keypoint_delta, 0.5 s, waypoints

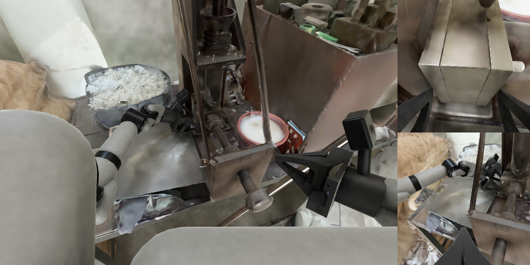R 146 287 207, -71 27 65, 70 23 67, 0. L -23 510 555, 82 50 28, 33 -1 -94, 71. Base. Camera 640, 0 72 70, 100 1 0

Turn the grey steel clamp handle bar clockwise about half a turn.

R536570494518467530521467527 L497496499501502496498500505 B500500500
